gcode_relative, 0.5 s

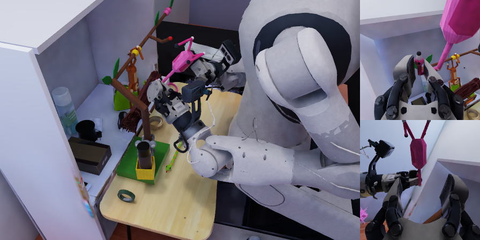R 258 69 440, 26 77 59, 71 -57 42, 75. L 325 166 437, 76 -40 51, -34 -92 -21, 14. Camera 53 802 957, 22 -69 -69, -95 -30 0

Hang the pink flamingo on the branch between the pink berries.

T1 G91 G1 X3.2 Y-15.5 Z-16.7 A-0.7 B0.2 C-2.9 S74.7
T2 G91 G1 X-6.8 Y-19.2 Z-0.4 A-14.7 B6.0 C-14.6 S0.0
